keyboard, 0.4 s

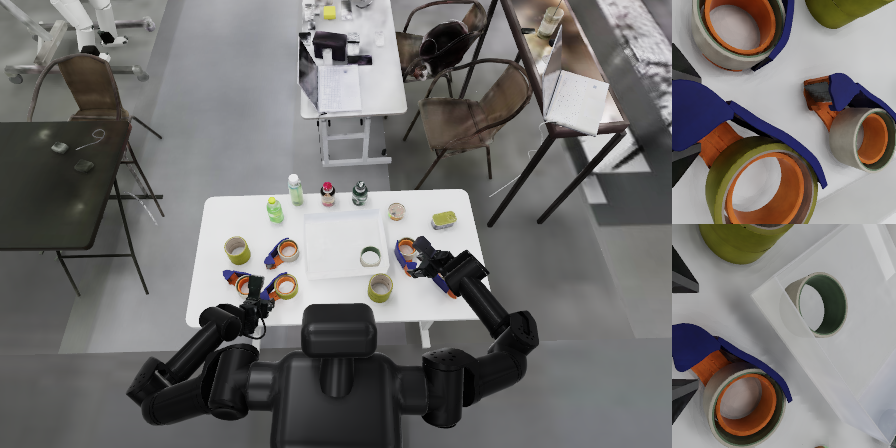R 280 1378 587, -45 83 33, 58 -1 81, 65. L -292 1405 459, 8 84 54, 99 0 -16, 43. Camera 1474, -2 87 49, 100 2 0

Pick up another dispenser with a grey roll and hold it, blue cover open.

R> d8 f4 w1 k1 e1 x1 L> f12 x43
